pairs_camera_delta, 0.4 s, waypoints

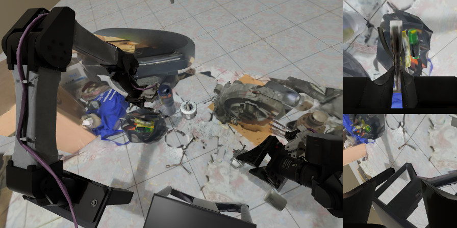R 245 159 490, -37 -7 92, 67 67 32, 76. L -138 -39 722, 46 62 64, -40 79 -47, 10. Camera 821, -15 -48 -86

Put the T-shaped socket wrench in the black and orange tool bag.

R: position x=+0 y=+0 z=+0 rotation rx=-0.1 ry=+0.0 rz=+0.0 grip=-1 | L: position x=-8 y=-5 z=+13 rotation rx=+2.2 ry=+2.0 rz=+2.4 grip=-10
